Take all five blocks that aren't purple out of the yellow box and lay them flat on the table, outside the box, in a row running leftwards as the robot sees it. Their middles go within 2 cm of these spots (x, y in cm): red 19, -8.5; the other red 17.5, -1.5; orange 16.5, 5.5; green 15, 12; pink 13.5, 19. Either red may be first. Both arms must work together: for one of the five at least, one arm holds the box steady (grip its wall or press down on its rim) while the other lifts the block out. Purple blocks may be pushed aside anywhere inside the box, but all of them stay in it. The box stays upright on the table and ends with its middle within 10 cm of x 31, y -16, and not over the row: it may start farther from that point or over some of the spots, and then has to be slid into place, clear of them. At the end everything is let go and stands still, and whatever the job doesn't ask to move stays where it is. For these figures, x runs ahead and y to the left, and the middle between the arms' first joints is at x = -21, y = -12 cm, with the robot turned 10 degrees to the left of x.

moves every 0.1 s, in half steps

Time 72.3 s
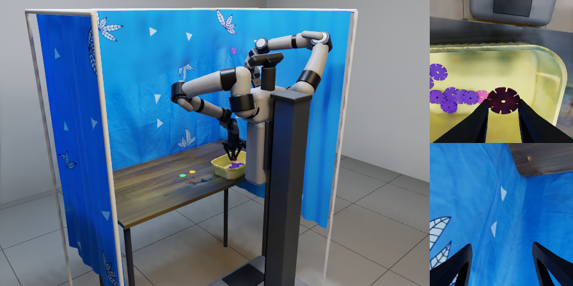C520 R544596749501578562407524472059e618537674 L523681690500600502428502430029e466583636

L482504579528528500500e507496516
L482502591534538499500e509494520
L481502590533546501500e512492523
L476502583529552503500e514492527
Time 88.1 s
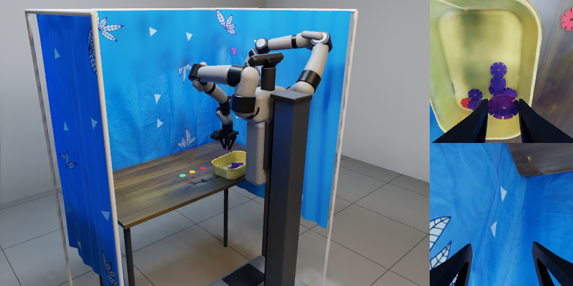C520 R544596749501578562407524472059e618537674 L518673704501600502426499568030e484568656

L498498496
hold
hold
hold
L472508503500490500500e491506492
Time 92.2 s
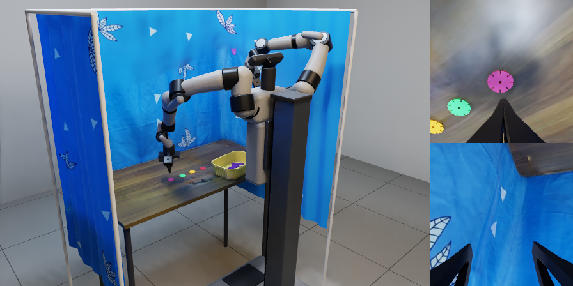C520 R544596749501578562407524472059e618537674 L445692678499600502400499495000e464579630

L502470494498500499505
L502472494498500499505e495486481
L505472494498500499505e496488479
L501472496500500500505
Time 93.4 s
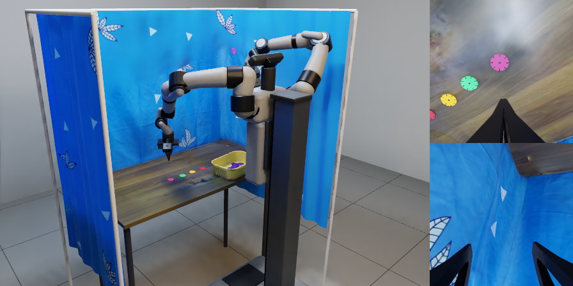C520 R544596749501578562407524472059e618537674 L445675678499600502400499495000e465570623

L501472496498500499505
L502472491497500500505
L503468497498500499505
L503466497498500499505
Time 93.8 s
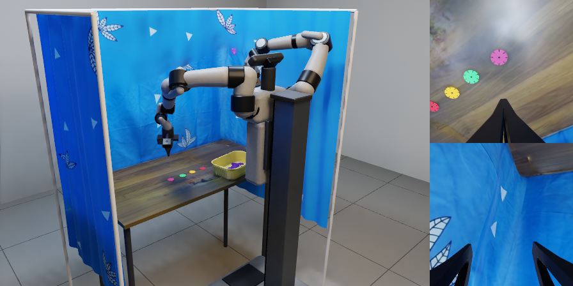C520 R544596749501578562407524472059e618537674 L444670677498600502400498495000e465567621

L504470495498500499505
L505478497498500499505e498496483
L505488497500500497505e495504488
L502500494498500499505
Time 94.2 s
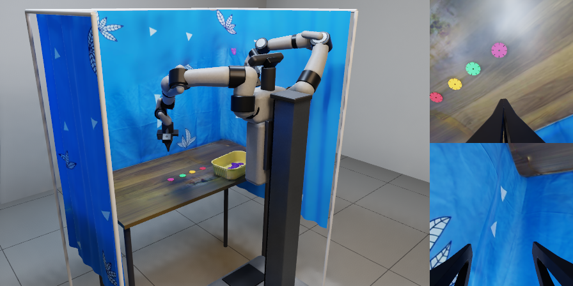C520 R544596749501578562407524472059e618537674 L444665678498600503400498495000e466566619

L504508488497500497505
L506508492497500497505
L505506494498500499505
L504506493498500499505
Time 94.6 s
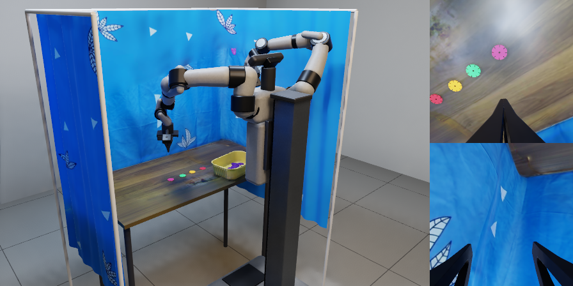C520 R544596749501578562407524472059e618537674 L445666678499600502400499495000e465566619

L504504495498502499505
L501504496498500499505
L501502498498500499505
L501500498498500499505
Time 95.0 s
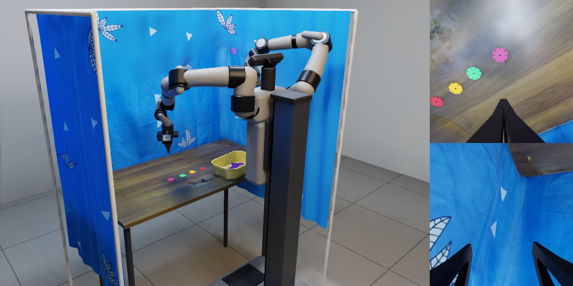C520 R544596749501578562407524472059e618537674 L445666677499600501400499495000e465566619

L502498501500500500505
L500498500500500500505
L499500502500500500505
L505502509500502500505e501502506
L528514528501502498505e499508523
L561532558500506497505e500520547
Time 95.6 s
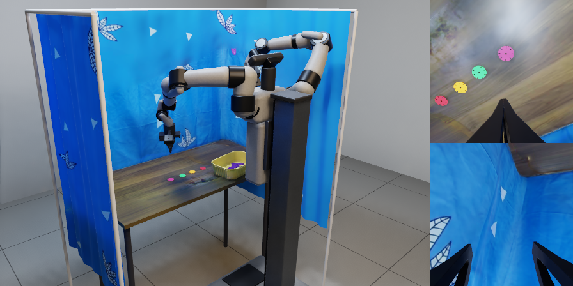C520 R544596749501578562407524472059e618537674 L449668680501600501400501496000e466568622

L597546584501508496505e504532571
L629554598501510493505e510540586
L658554603500512490505e520546596
L688550599499514489505e532552603
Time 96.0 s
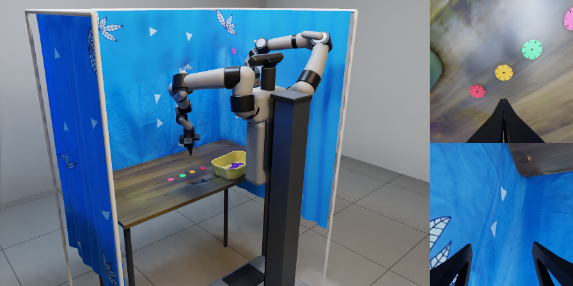C520 R544596749501578562407524472059e618537674 L476678697506600500400506502000e468575638

L712544588496514486505e542554604
L724530570494514485505e553554600
L724516551494514485505e560548591
L715502531493514486505e565542579
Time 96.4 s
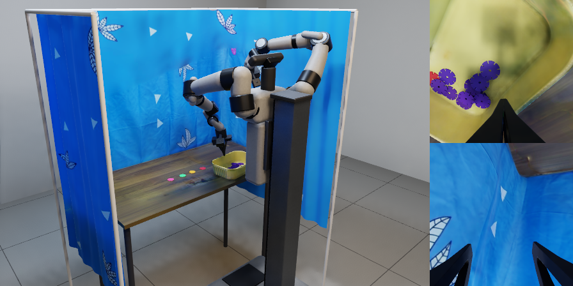C520 R544596749501578562407524472059e618537674 L519683709516599494402516511000e478585656

L692490518492514488505e562538566
L661484508493512489505e556530551
L621484501495508493505e545520537
L574488498497506497505e528510520
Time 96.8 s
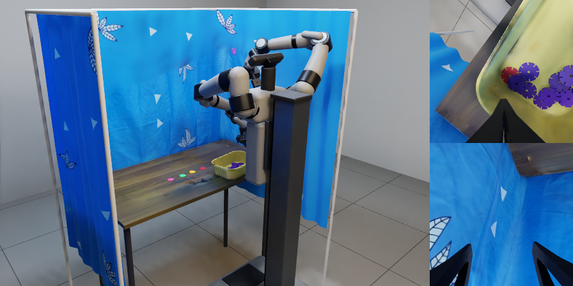C520 R544596749501578562407524472059e618537674 L549680709522597487405524518000e488590666

L526494503498502499505e511504509
L501500506500498500505
L496500505500498500505
L500500503500498500505
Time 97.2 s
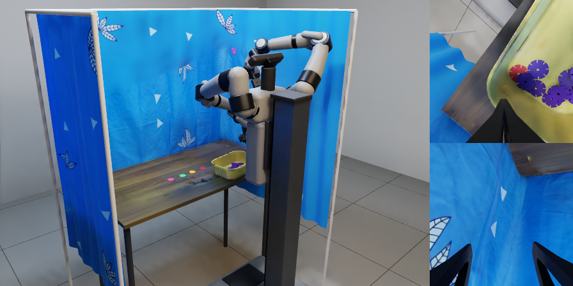C520 R544596749501578562407524472059e618537674 L551680710522597487405524519000e489591667

L499500502500498500505
L500512500500498500505
L500524497500498500505
L501530496500500500505
L500532497502500501505
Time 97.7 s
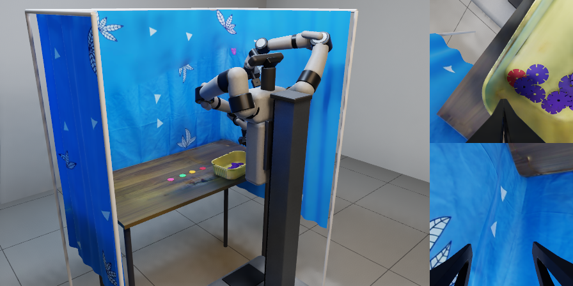C520 R544596749501578562407524472059e618537674 L551684709522597487404524518000e489593667

L504528498502500501505
L507524498501500498505
L506522499501500498505
L503522500500498500505
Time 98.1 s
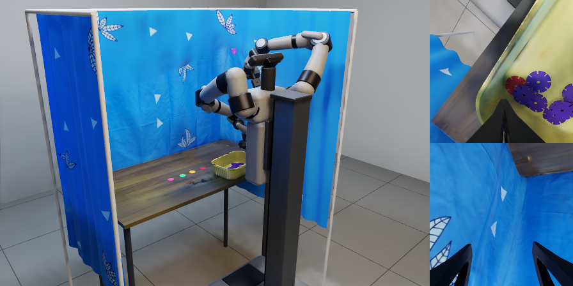C520 R544596749501578562407524472059e618537674 L551688708522597487404524518000e489597667

L504520501500498500505
L504520501503500500505
L503518500503500500505
L503516500500500500505
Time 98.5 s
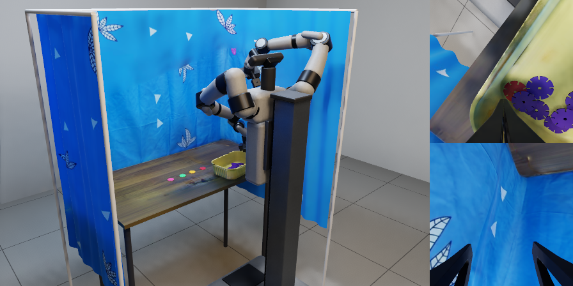C520 R544596749501578562407524472059e618537674 L551692708521597487404523517000e490599667

L502510501500500500505
L502508501500500500505
L503510500501500498505
L503512500501500498505
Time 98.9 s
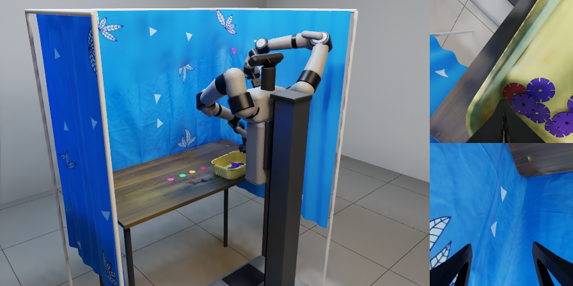C520 R544596749501578562407524472059e618537674 L551693708522597487404524517000e490600667

L503512500500500500505
L500512503500500500505
L502512501502502501505
L503510500500500500505
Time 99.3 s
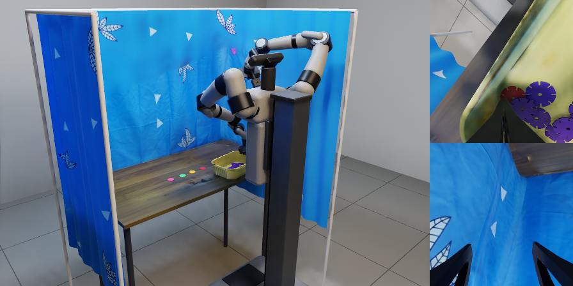C520 R544596749501578562407524472059e618537674 L551696708522597487404524517000e491602667

L503510500500500500505
L502508501500500500505
L502510501501502498505
L502510501501502498505
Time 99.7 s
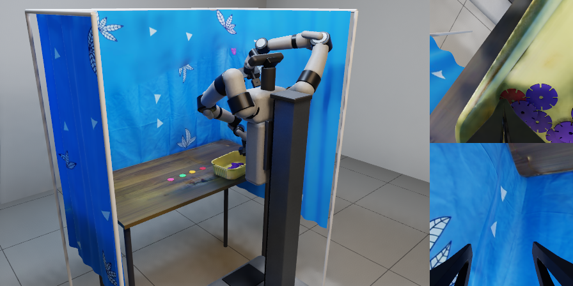C520 R544596749501578562407524472059e618537674 L551697708522597488404524517000e491603667

L502512501500500500505
L503508500500500500505
L503504500502500501505
L503502500502500501505
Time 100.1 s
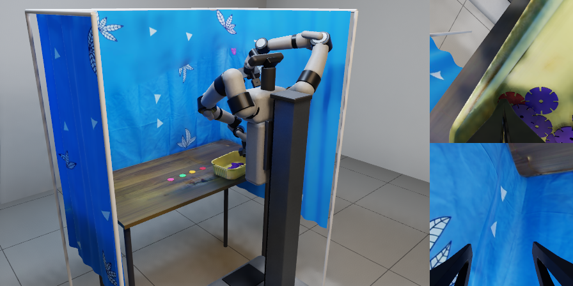C520 R544596749501578562407524472059e618537674 L551698708522597487404524517000e492604667

L500502500500500500505
L500500503500500500505
L502500501500502500505
L503500503502500501505
L500500503502500501505
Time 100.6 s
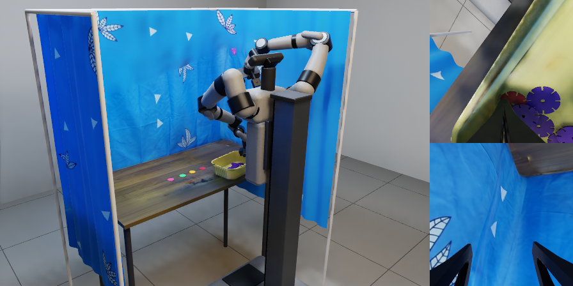C520 R544596749501578562407524472059e618537674 L552698708522597488404524517000e492604667

L498500499500500500505
L498500499500500500505
L502504488500500500505
L504506480500500500505
L503514484500500500505
L501518493500500500505
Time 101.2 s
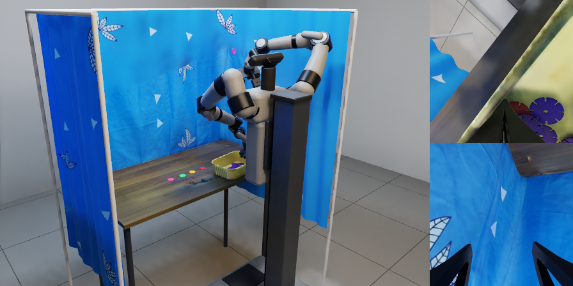C520 R544596749501578562407524472059e618537674 L552700706522597487405524518000e491604666

L501516498500500500505
L498512499500500500505
L496504499500500500505
L491504495500498500505
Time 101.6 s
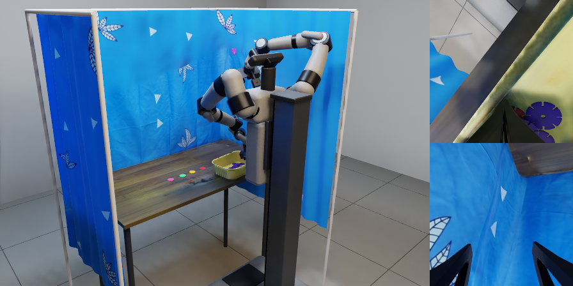C520 R544596749501578562407524472059e618537674 L552701705522597487405524518000e491605666

L482504490500500500505
L470504486502498501505
L470506486500500503505
L467506486500500503505
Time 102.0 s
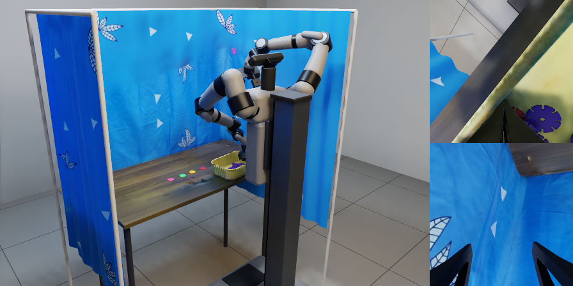C520 R544596749501578562407524472059e618537674 L550701703523596488405525517000e488605664

L469504485500500503505
L466506488499500504505
L466506488500500503505
L466504485500500503505
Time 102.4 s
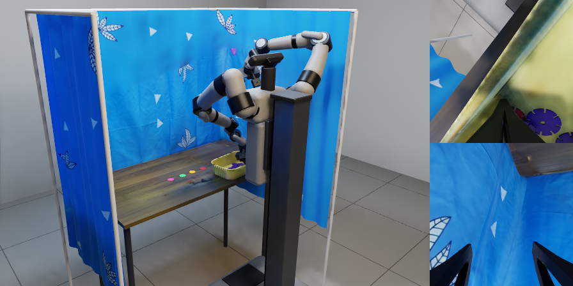C520 R544596749501578562407524472059e618537674 L546701701524596487405526517000e486604663

L465506487499500504505
L469506487500500503505
L467506483500500503505
L466506485501500506505
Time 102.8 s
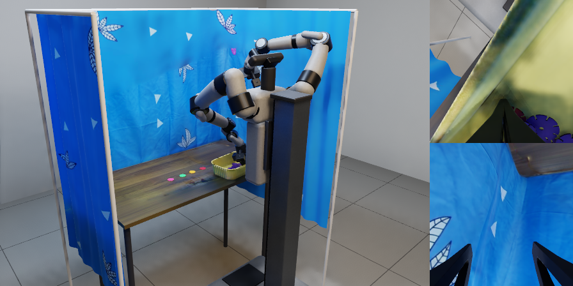C520 R544596749501578562407524472059e618537674 L543701699524596487405526517000e483603660

L467506486502500504505
L464506484500500503505
L467506486499500504505
L476504491500500503505
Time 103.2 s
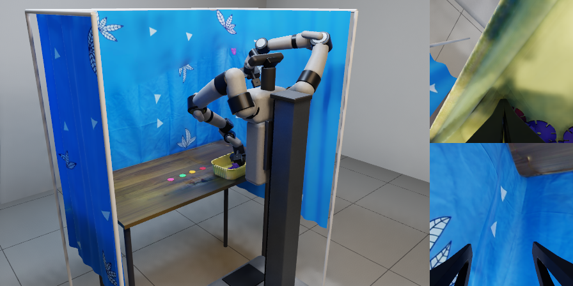C520 R544596749501578562407524472059e618537674 L539701697524596487405526517000e481601658

L479504494500500503505
L478498492500500503505
L487488494500500503505
L486480499499498504540
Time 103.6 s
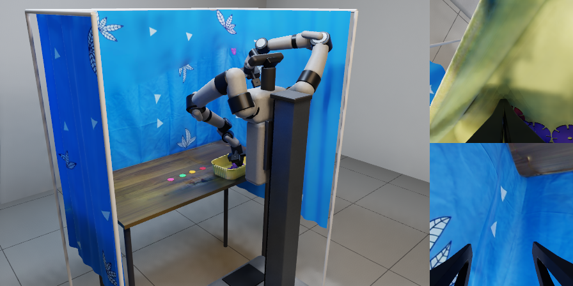C520 R544596749501578562407524472059e618537674 L537700696523597487404524517007e479600657

L497470503500498503540
L497468503502498501531
L497468503502498501512
L495478506
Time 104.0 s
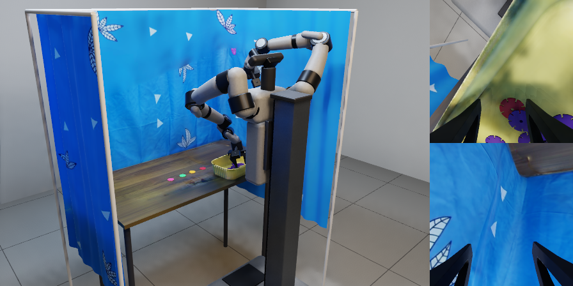C520 R544596749501578562407524472059e618537674 L536696695522597487404524516045e478596657

L498480509502484507500
L498480509503470513500
L496476507503466513500
L493478505503466513500
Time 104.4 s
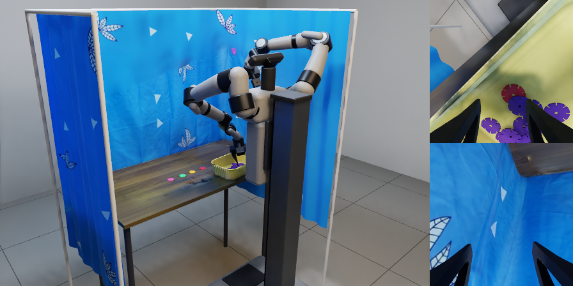C520 R544596749501578562407524472059e618537674 L537691698518598493402518497045e477592655

L493478505501466514500
L496478505501466514500
L498478506503466513500
L496480505503466513500
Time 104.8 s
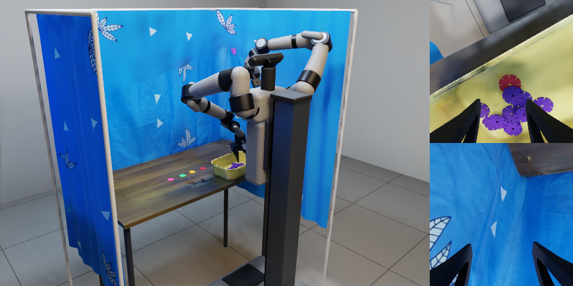C520 R544596749501578562407524472059e618537674 L537687699511599498404510472045e475589653

L495480506501466514500
L496480507500466513500
L499478507500466513500
L499478507503466513500
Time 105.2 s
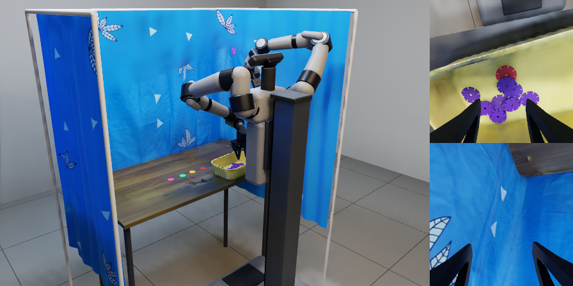C520 R544596749501578562407524472059e618537674 L537684701502600500414502449045e474587652

L500484503502480507500
L501492498
L498496499
L498498499
L498498499
L498496499
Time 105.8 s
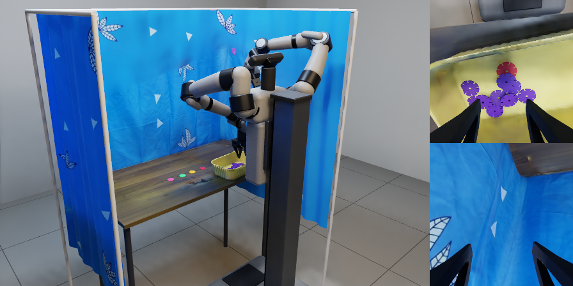C520 R544596749501578562407524472059e618537674 L537683702500600501417501444045e475586652

hold
hold
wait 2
L498512499496500499508
L498524499493500496508
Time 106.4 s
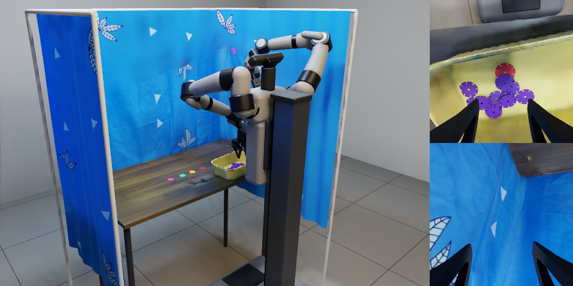C520 R544596749501578562407524472059e618537674 L536683701500600499417500445050e475587652

L499532502491500495505
L504532501491500492500
L507528501492502494500
L509524502495500493500
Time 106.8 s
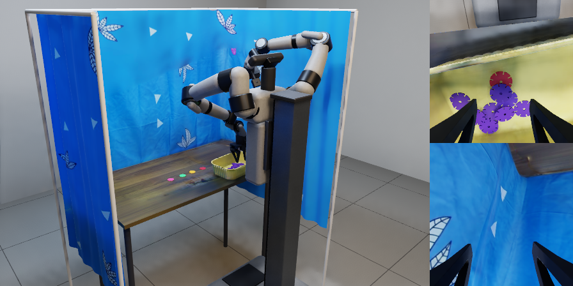C520 R544596749501578562407524472059e618537674 L535689700502600493417498445052e475591653

L507522504495500493500
L506520502497500495500
L506518505
L507516504
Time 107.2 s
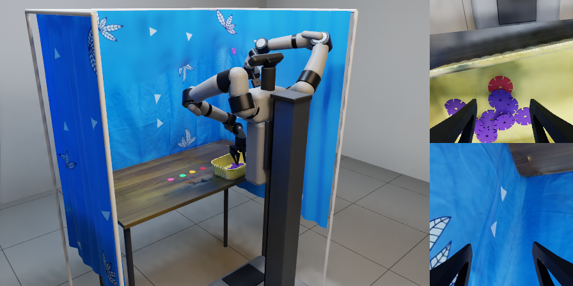C520 R544596749501578562407524472059e618537674 L535692700504599491417498444052e476594654

L507516504
L505516504
L505516504
L506516502
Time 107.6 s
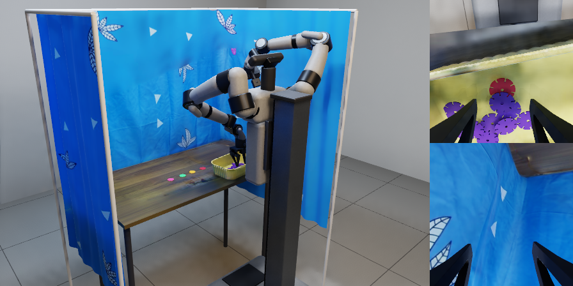C520 R544596749501578562407524472059e618537674 L536694701504599491417498444052e476595654

L506514502
L506514502
L503514503
L505514504
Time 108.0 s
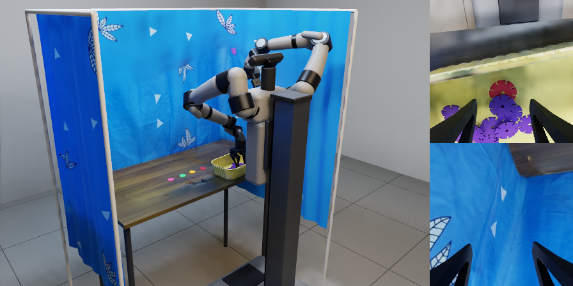C520 R544596749501578562407524472059e618537674 L536696701504599491417498444052e476596655

L504512501
L506512502
L506514502
L506516502
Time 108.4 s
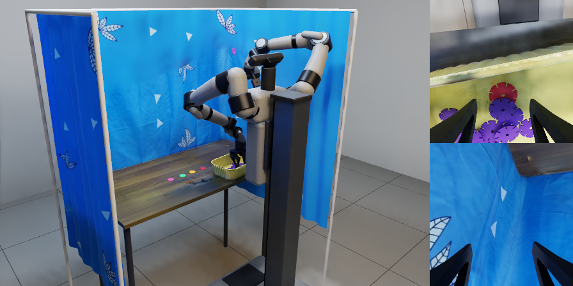C520 R544596749501578562407524472059e618537674 L536698701504599491417498444052e477598655

L504514501
L505510504
L505508504
L506506502
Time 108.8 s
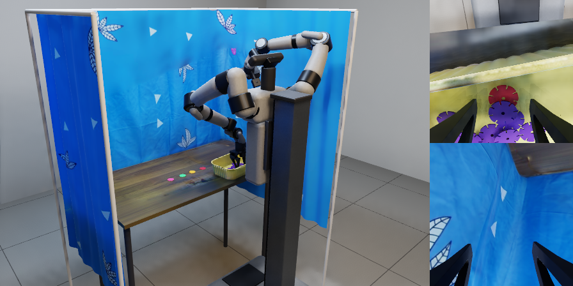C520 R544596749501578562407524472059e618537674 L536699701504599491417498444052e477598655

L504506501
L504504501
L504504501
L503504503
hold
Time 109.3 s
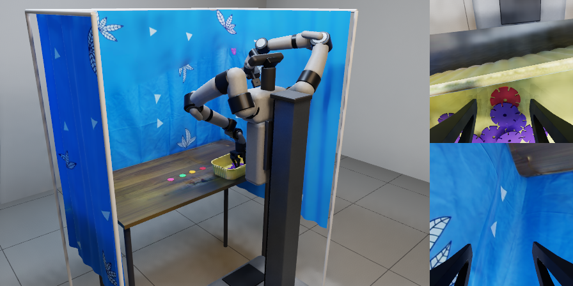C520 R544596749501578562407524472059e618537674 L536699701505599491417499445052e477599655

hold
hold
hold
L500506497
L498514496
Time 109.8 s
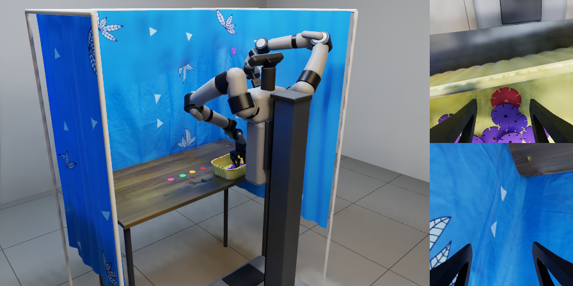C520 R544596749501578562407524472059e618537674 L536700701505600492417500445052e477599655

L498516496
L498514499
L502508501
L500506500
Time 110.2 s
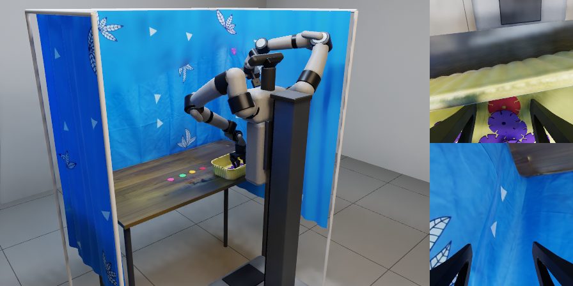C520 R544596749501578562407524472059e618537674 L536702701505600491417499445053e478600655

L500506500500500500470
L500506500500498500470
L500502497500500500483
L500500497500500500494
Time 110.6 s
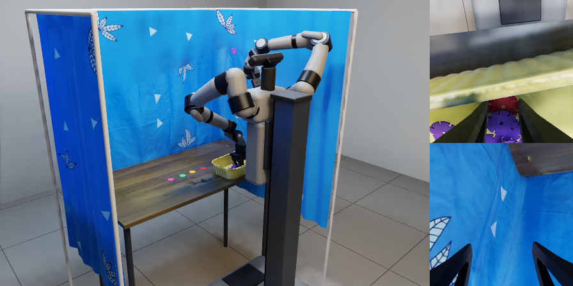C520 R544596749501578562407524472059e618537674 L536702701505600491416499445030e478600655

L500500497500498500494
L498502499500498500494
L501496496500500500504
L502492494
L502486488
L504484485
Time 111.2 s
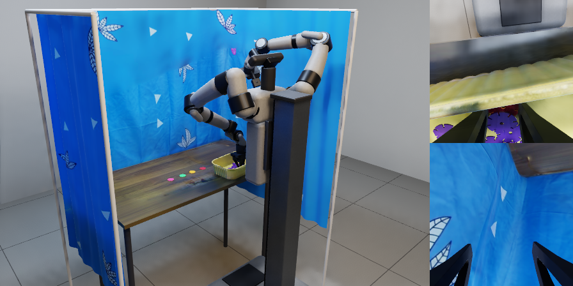C520 R544596749501578562407524472059e618537674 L537701699506599492416500446030e477600655

L499476492
L494470498
L493466502
L490466502
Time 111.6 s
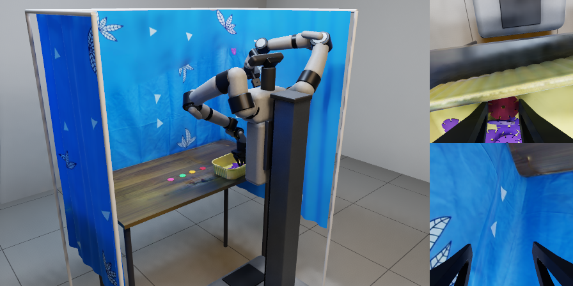C520 R544596749501578562407524472059e618537674 L538696698506599492416501446030e476596654

L492464504
L493466502
L493466502
L493466502
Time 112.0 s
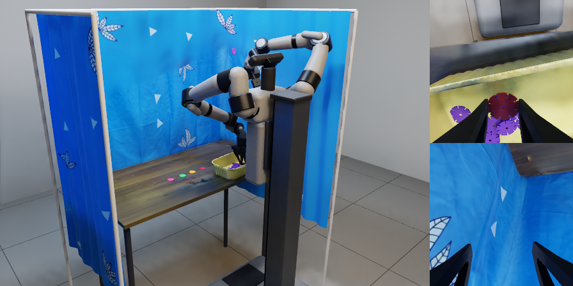C520 R544596749501578562407524472059e618537674 L538690698506599492416501446030e475593653

L493464502
L493464499
L494464501
L493466502
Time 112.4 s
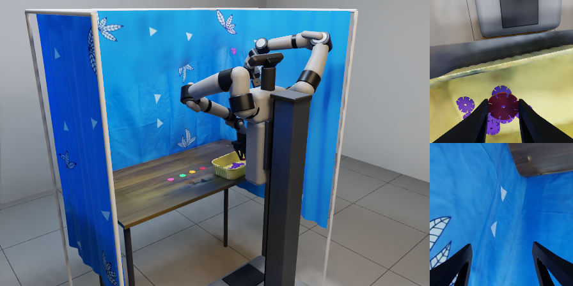C520 R544596749501578562407524472059e618537674 L538684698506599492416501446030e474589652

L493468502
L492480501
L493490499
L494494498
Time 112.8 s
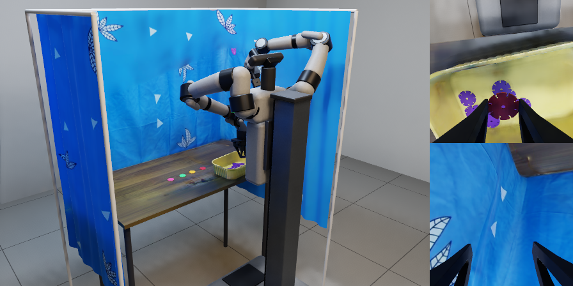C520 R544596749501578562407524472059e618537674 L538682698506599492416501446030e474587651

L496494499
L496494499
L496496499
L497496500
hold
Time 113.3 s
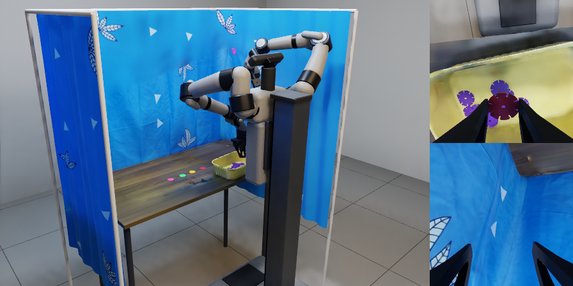C520 R544596749501578562407524472059e618537674 L537681698505599491416500445030e473587651

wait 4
L491500511e500502500
L470504537502496501500e497508500
L438508566503494500500e496516499
L402516582502490501500e494522498
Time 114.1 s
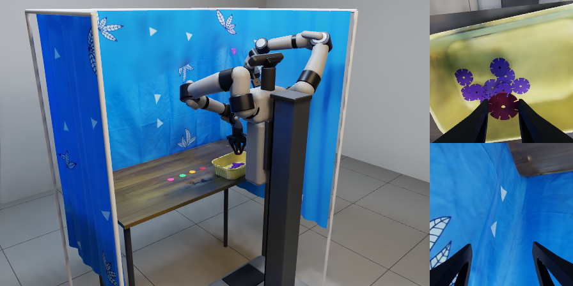C520 R544596749501578562407524472059e618537674 L529680708506600493418501443030e473587651

L381518579502488501500e493526496
L373520564499488502500e493526496
L381522542496488499500e493526496
L403520521494490498500e494522498
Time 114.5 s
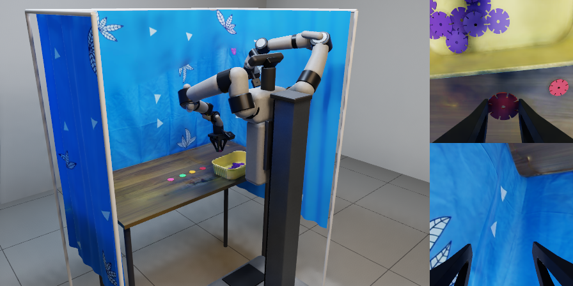C520 R544596749501578562407524472059e618537674 L505682721506600494423501436030e472591651

L439518505496494499500e497516497
L477512497e498510499
L497510495
L501506496
